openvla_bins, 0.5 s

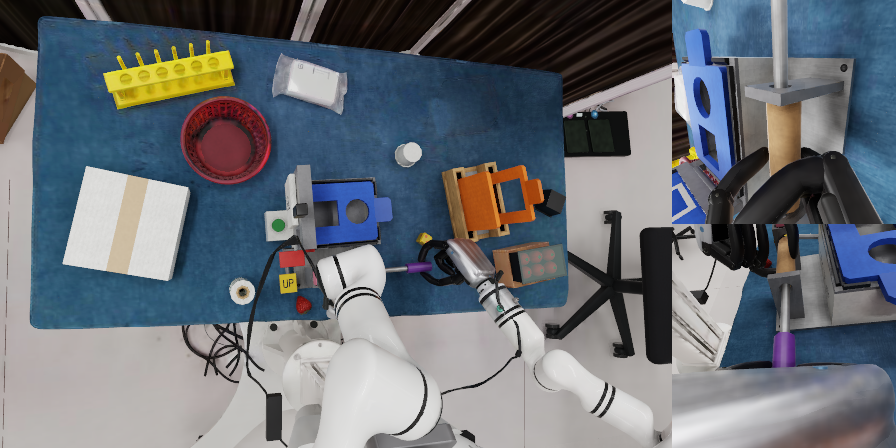R 182 92 954, -90 21 39, -13 -97 20, 19, tips -10 99 115, -28 116 144, -26 72 85, -38 80 64, -56 81 57. L 20 102 919, -25 -66 71, -12 75 66, 25, tips 22 96 110, 48 123 136, 41 79 83, 54 82 67, 68 86 54. Camera 949, 25 -6 -97

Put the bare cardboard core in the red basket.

151 126 134 128 128 128 0 128 128 128 128 128 128 128 128 128 128 128 128 128 128 128 129 127 128 129 128 128 5 128 128 128 128 128 128 128 128 128 128 128 128 128 128 128
